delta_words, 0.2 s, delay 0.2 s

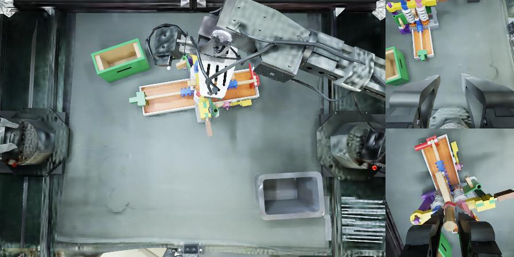R 47 501 158, -1 100 1, -14 1 -99, 15. L -316 398 18, 69 73 -1, -2 0 -100, 26. Camera 717, 0 100 7, 100 0 0

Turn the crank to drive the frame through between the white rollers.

R right 3 down 14 near 12 tipnear 1 cw 19 tipright 1 close 4 L right 0 tipaway 0 close 1
